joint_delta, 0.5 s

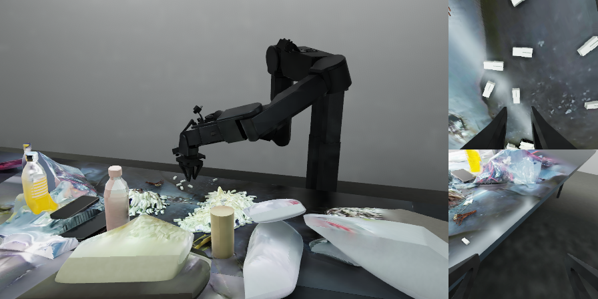R joints 3 6 -1 -112 -5 -1 43, 437 -236 126, 92 -2 -39, -1 -100 2, 99. L joints 68 -12 -97 60 72 -15 -69, 502 24 41, -1 -1 -100, -92 -38 1, 27. Camera 1005 1739 811, -33 -88 -34, -94 35 0

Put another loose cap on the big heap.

R500498502501503499499500 L482523487444482475530501
